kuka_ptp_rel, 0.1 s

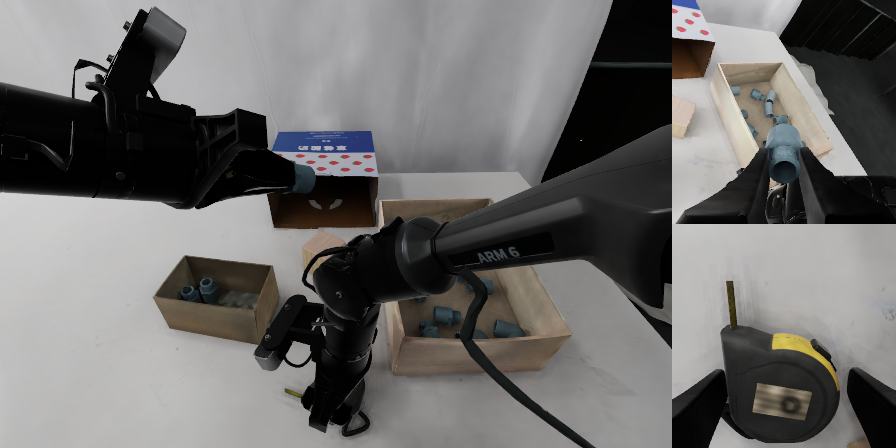R joints 50 107 -57 5 40 -20, 190 -26 23, 2 8 -100, 94 -35 0, 82. L joints -38 61 -55 -13 26 -24, 228 32 325, 55 -69 -47, -44 -72 53, 19. Camera -33 -29 482, 77 1 -63, 1 -100 -1

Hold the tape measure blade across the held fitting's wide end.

R: PTP_REL {A1 -0.07, A2 0.03, A3 -0.03, A4 0.02, A5 -0.02, A6 0.01}
R: GRIP(39.5)
L: GRIP(0.0)
